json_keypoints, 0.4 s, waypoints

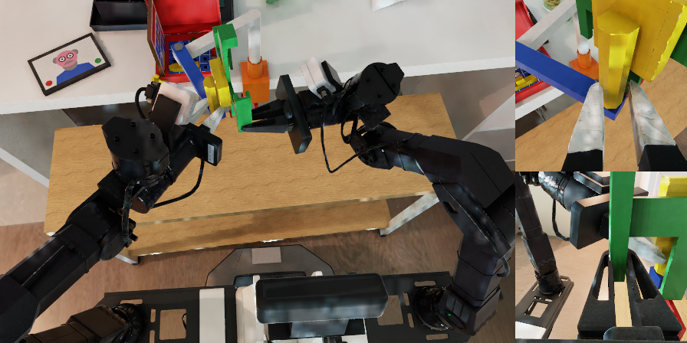R 276 52 237, -22 97 11, 97 22 3, 12. L 316 106 225, 83 -51 -24, -52 -85 -1, 20. Camera 6 55 705, 38 -3 -93, -6 -100 0
{"right": {"points": [303.3, -64.3, 224.1, 260.9, 48.4, 236.5, 292.0, 55.5, 237.5]}, "left": {"points": [216.8, 166.9, 253.1, 305.9, 89.2, 224.4, 326.7, 123.1, 224.7]}}

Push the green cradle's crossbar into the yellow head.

{"right": {"points": [294.7, -64.7, 237.1, 260.7, 49.9, 251.5, 279.9, 54.3, 247.8]}, "left": {"points": [217.8, 165.9, 252.0, 311.7, 96.4, 222.8, 322.2, 113.4, 223.0]}}
